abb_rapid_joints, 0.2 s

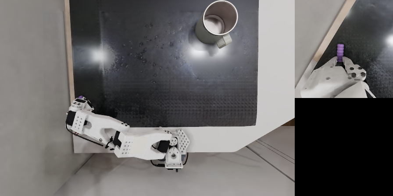R joints -70 50 -35 61 -125, 107 283 15, 10 25 -96, 55 -82 -15, 9. Camera 163 30 553, -8 9 -99, -3 -100 -8
MoveAbsJ [-70.2,49.9,-34.9,60.7,-124.8], vmax, fine, tool0;
g_MoveTo 9.4;

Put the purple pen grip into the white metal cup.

MoveAbsJ [-70.1,49.8,-35.0,60.5,-124.7], vmax, fine, tool0;
g_MoveTo 0.0;
